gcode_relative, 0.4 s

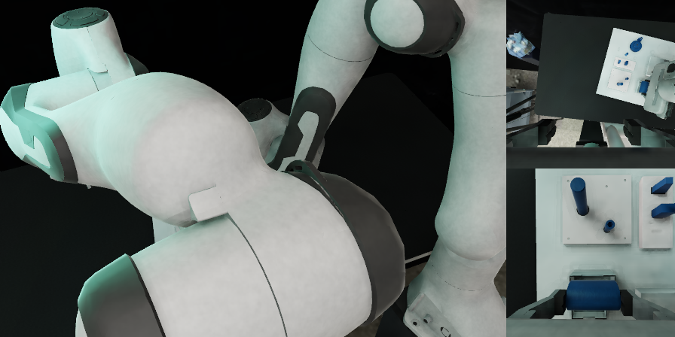R 367 -17 53, 1 0 -100, 96 -27 1, 57. L 332 249 330, 2 1 -100, 0 -100 -1, 78. Camera -301 328 961, 61 -32 -72, -46 -89 0

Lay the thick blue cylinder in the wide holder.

T1 G91 G1 X-0.3 Y0.8 Z-3.4 A0.0 B0.0 C0.0 S15.8
